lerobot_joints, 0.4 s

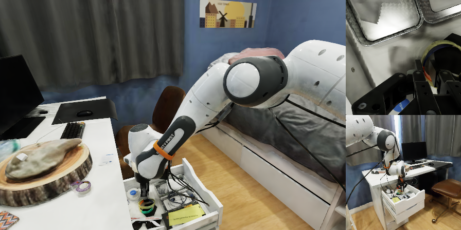R joints 12 67 19 -80 -31 144 -24, 605 323 -123, 0 0 -100, -94 34 -1, 16. Camera 1 466 531, 83 -38 -40, -43 -90 -2
{"j1.pos": 12.0, "j2.pos": 67.5, "j3.pos": 18.8, "j4.pos": -80.2, "j5.pos": -30.5, "j6.pos": 143.9, "j7.pos": -24.5, "grip.pos": 18}

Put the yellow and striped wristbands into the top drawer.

{"j1.pos": 11.0, "j2.pos": 64.7, "j3.pos": 19.7, "j4.pos": -82.6, "j5.pos": -30.0, "j6.pos": 142.9, "j7.pos": -24.8, "grip.pos": 28}
